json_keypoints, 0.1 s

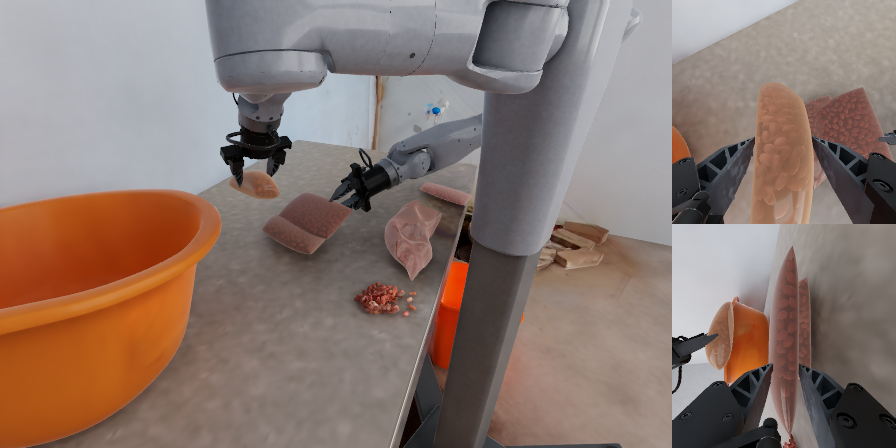R 399 64 72, 25 91 -32, -5 -32 -95, 25. L 443 260 177, 40 -8 -91, -21 -98 0, 62. Camera -205 701 486, 60 -64 -47, -73 -68 0
{"right": {"points": [368.7, -45.8, 110.3, 400.0, 71.0, 93.2, 397.6, 56.5, 50.3]}, "left": {"points": [395.7, 270.0, 287.2, 434.4, 220.3, 177.2, 451.8, 300.0, 177.6]}}

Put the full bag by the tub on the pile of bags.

{"right": {"points": [376.1, -11.8, 112.4, 406.7, 100.9, 83.1, 405.7, 94.5, 64.2]}, "left": {"points": [395.7, 270.0, 287.1, 438.7, 239.9, 177.2, 447.6, 280.5, 177.4]}}
